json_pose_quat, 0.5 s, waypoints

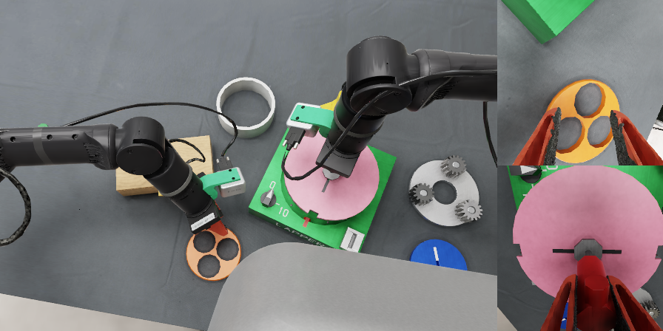R 385 -43 193, -2 -3 -100, 95 -32 -1, 22. L 279 145 71, -25 -46 -85, -79 -41 45, 35. Camera 160 73 787, 31 4 -95, 13 -99 0
{"right": {"position": [0.385, -0.043, 0.193], "rotation": [0.005, 0.813, 0.582, -0.018], "gripper": 0.022}, "left": {"position": [0.279, 0.145, 0.071], "rotation": [0.273, 0.838, -0.472, 0.005], "gripper": 0.035}}

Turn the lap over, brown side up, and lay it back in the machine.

{"right": {"position": [0.388, -0.042, 0.235], "rotation": [0.011, 0.816, 0.577, -0.008], "gripper": 0.010}, "left": {"position": [0.381, 0.080, 0.134], "rotation": [0.571, 0.782, -0.240, -0.072], "gripper": 0.036}}
